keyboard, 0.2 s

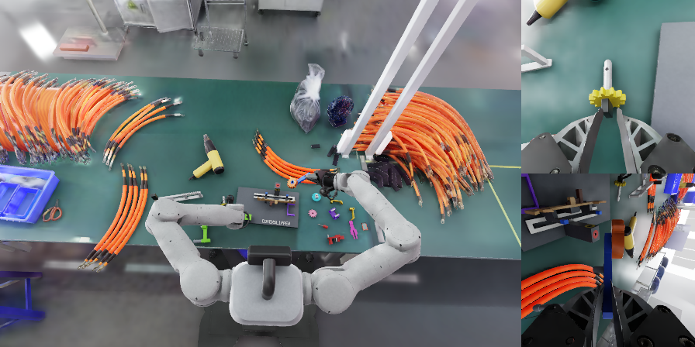R 234 1157 621, -73 54 42, -56 -82 9, 9. L -165 1348 534, -27 85 46, 96 25 11, 21. Camera 1395, 1 88 48, 100 -1 0

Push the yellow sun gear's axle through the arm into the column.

R> x9 L> a2 f3 w1 x1
